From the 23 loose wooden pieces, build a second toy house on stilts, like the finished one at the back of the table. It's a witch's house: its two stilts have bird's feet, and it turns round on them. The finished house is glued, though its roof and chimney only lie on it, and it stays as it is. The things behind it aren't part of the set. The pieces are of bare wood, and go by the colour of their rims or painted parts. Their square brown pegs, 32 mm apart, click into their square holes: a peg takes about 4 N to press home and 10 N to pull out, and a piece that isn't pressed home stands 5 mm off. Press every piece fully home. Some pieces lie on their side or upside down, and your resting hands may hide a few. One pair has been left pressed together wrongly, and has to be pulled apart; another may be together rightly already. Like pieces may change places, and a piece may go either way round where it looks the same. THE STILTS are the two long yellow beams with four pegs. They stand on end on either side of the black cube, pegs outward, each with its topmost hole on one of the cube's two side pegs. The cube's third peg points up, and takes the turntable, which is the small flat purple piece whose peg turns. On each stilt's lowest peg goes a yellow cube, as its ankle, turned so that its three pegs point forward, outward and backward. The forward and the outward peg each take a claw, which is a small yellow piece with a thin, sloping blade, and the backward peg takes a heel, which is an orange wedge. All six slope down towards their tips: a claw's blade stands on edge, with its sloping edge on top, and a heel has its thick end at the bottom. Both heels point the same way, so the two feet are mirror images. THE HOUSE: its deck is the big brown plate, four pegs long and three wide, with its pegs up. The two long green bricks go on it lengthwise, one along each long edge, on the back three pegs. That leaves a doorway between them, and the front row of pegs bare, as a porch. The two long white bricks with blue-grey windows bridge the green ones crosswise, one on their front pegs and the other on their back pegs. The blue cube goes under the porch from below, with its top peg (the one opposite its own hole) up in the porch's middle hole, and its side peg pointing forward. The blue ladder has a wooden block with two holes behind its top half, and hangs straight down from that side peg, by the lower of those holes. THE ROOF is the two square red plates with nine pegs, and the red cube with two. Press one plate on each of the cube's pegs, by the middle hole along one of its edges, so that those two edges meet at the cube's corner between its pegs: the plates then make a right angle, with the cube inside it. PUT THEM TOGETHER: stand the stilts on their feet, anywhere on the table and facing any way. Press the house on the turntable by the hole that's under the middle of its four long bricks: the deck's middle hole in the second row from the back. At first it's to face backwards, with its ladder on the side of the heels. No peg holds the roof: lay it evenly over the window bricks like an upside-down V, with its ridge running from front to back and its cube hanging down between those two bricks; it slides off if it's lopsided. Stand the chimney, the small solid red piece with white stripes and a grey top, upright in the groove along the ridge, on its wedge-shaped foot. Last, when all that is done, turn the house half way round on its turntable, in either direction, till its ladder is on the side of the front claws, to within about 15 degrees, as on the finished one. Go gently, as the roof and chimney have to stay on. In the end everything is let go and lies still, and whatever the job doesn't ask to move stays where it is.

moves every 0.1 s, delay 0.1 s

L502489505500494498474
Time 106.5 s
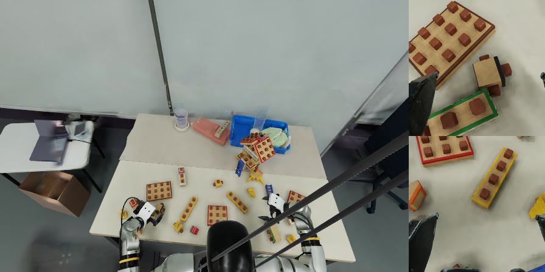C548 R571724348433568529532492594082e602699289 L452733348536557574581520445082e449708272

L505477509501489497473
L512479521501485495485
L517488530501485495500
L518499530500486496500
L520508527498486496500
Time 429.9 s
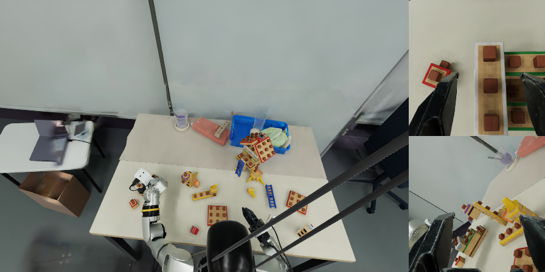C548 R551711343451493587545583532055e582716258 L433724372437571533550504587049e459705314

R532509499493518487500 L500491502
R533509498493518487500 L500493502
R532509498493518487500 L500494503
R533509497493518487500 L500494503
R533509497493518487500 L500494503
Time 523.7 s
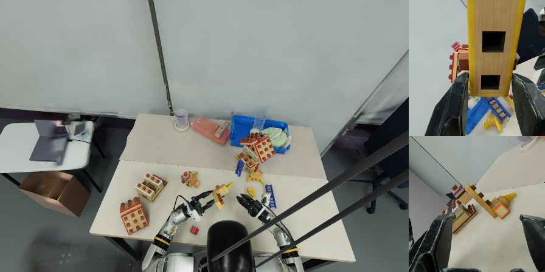C548 R547715359427501569551567553055e591716283 L518697350584467543554562443031e460720291

R521518512497513480500
R521518511497512479500
R521519511497512479500
R520519511497512479500
R519518512497512480500
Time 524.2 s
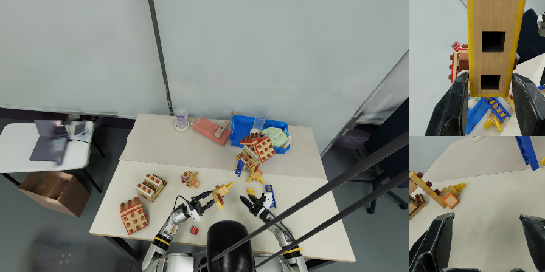C548 R555724364444526579577551538055e593714283 L518697350584467543554562443031e460720291

R520518512498511479500
R521518511497511479500
R521518511497511479500
R515511508498508486500
R514510507499507488500
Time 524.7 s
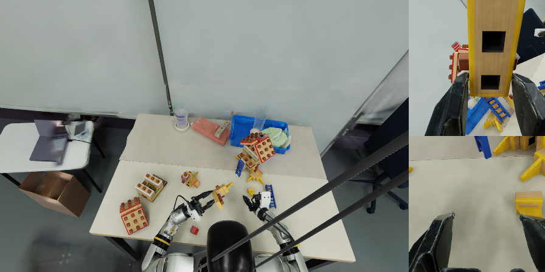C548 R562733368466543584593527523055e593714286 L518697350584467543554562443031e460720291

R514510507499508488500
R514510507499508488500
R511506506499506491500
R510505505499505492500
R509504505500504493500
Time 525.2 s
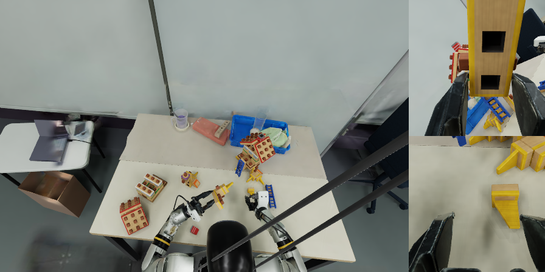C548 R566738370481550584598513515055e592714288 L518697350584467543554562443031e460720291

R509504506500504493500
R510504506500505493500
R509503506500505493500
R508503504500504494500
R506500504501502497500
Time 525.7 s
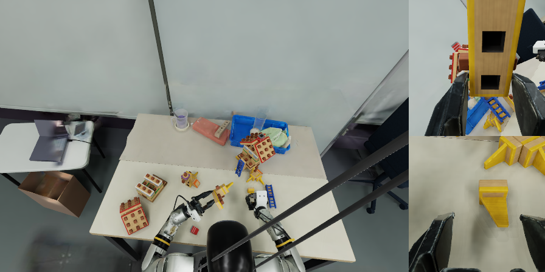C548 R568741371490554584599504510055e591715290 L518697350584467543554562443031e460720291

R504498503
R503496503
R503496503
R503496503
R503496503
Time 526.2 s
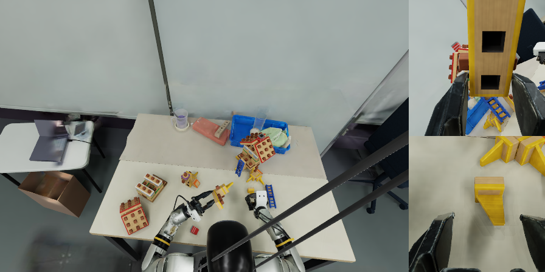C548 R569741371491554584600502509055e591715291 L518697350584467543554562443031e460720291

R502497502
R502497502
R501498501
hold
hold
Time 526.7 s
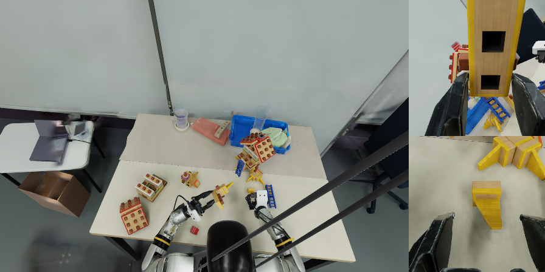C548 R570741372492553584600502508055e591715291 L518697350584467543554562443031e460720291

hold
R500504508
R500507516501501499500
R500513518
R500515514
R500513511
R499509507
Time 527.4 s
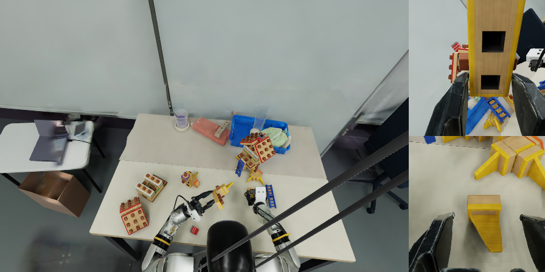C548 R570743378494552585600501507055e588716296 L518697350584467543554562443031e460720291

R498507506
R498506506
R497507506
R498506505
R498505505
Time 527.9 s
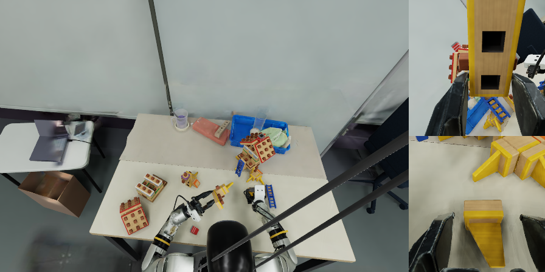C548 R570746381494552585600501507055e587716298 L518697350584467543554562443031e460720291

R498505506
R497504504
R497503502
R497502500500499500460
R497501500500499500460
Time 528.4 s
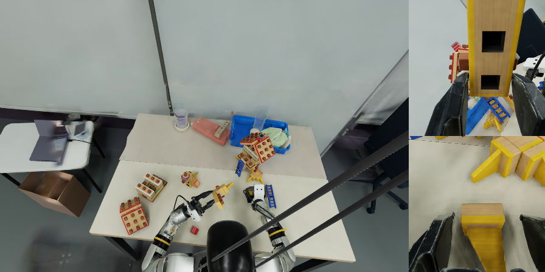C548 R570747383494552585600500506049e586717300 L518697350584467543554562443031e460720291

R497501500500499500460
R497501500500499500471
R498501500500499500471
R498501500499499500471
hold
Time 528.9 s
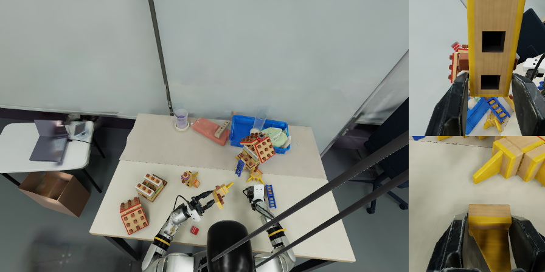C548 R570747383494552585600500507031e585717300 L518697350584467543554562443031e460720291

hold
hold
hold
R499489499500500501490
R499478498 L500499500
R493472493502495508490
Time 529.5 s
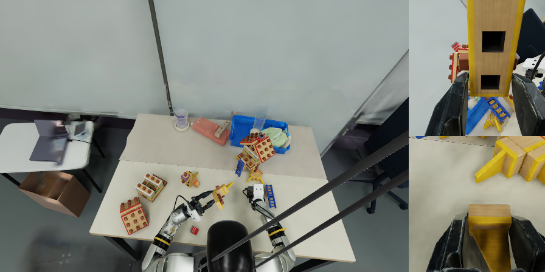C548 R569746383493553584600500508031e586716300 L518697350584467543554562443031e460720291

R487473489503490514490
R483476485503487518490
R481477484503487518490
R481477483503487518490
R481477483503487519490
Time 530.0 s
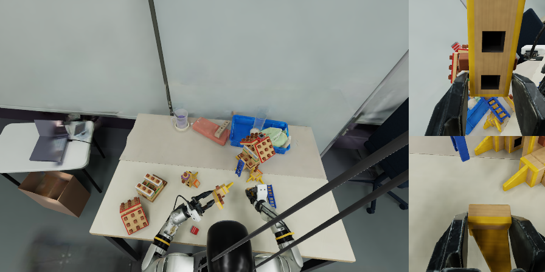C548 R563737377470548582595519523031e591714295 L518697350584467543554562443031e460720291

R481477483503487519490
R482477483504488519490
R482477483504488519490
R483477483504488519490
R483477483504488518490
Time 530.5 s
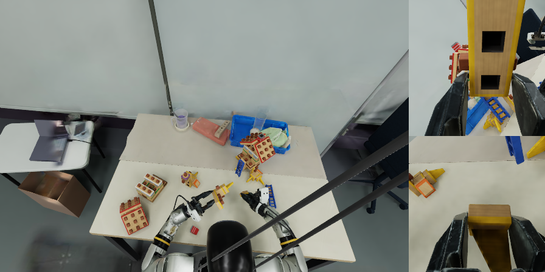C548 R555729369443534575580543541031e593713290 L518697350584467543554562443031e460720291

R484477482503488518490
R484477482503487518490
R484478481503487519490
R484479481503487519490
R485480482502488519490
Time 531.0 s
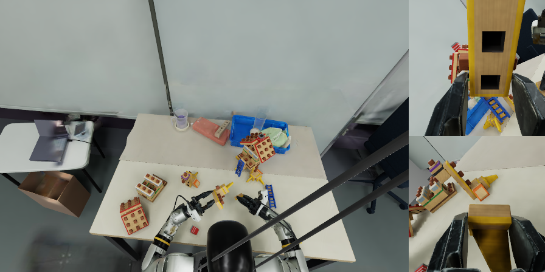C548 R546720360423514562556560557031e593713288 L518697350584467543554562443031e460720291

R485481482502488519490
R485481481502488519490
R484483480501488519490
R484482480501488518490
R484482481501488518490
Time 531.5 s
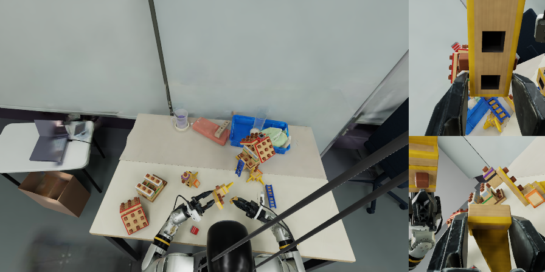C548 R539712352412489546526569567031e591716287 L518697350584467543554562443031e460720291

R485483482501488517490
R489488487501491513490
R491490491500493511490
R492490492500494509490
R492490493500494509490
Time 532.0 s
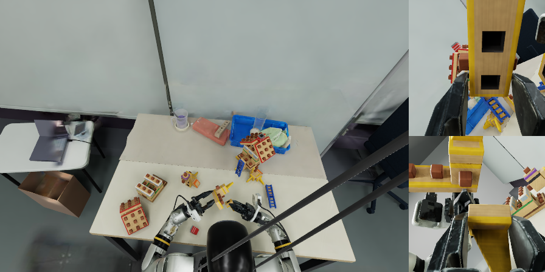C548 R533706346410471532503571571031e588718288 L518697350584467543554562443031e460720291

R493491493500495508490
R495493495500496506490
R496494499499498504490
R496494502
R496493503
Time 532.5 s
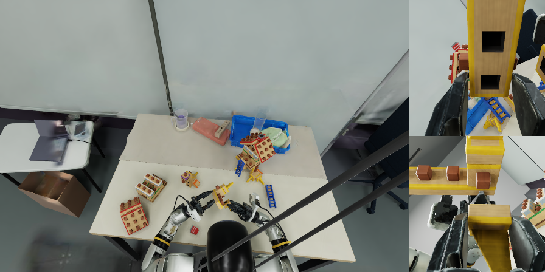C548 R530703345411464527493570571031e587719289 L518697350584467543554562443031e460720291

R496494503
R498496501
R499497500
R499497499
R500497499
